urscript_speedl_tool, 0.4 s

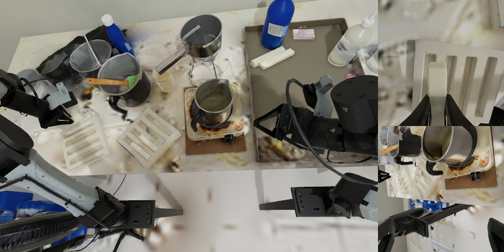R 129 448 169, -63 67 38, 71 70 -6, 98. L -512 600 302, 21 97 8, 55 -5 -83, 17. Camera 727, -13 92 38, 99 14 0

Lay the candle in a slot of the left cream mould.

speedl(in_tool([0.000, 0.000, 0.000, 0.00, 0.00, 0.00]), a=5) # right
rq_move(1) # right
speedl(in_tool([-0.047, -0.034, 0.036, 0.06, -0.05, 0.13]), a=5) # left
rq_move(247) # left
